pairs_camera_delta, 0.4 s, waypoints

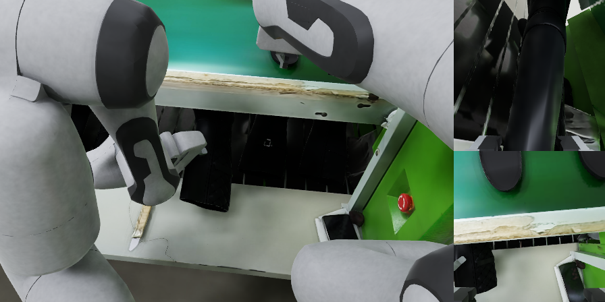R 153 -160 674, 0 54 84, 98 16 -11, 76. L -78 16 923, 72 -9 69, 56 -52 -65, 38. Camera 841, 2 -64 -77

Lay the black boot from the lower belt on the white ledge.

R: position x=+7 y=-54 z=+16 rotation rx=+4.3 ry=-0.1 rz=-1.8 grip=+2 | L: position x=+0 y=+0 z=+0 grip=-11
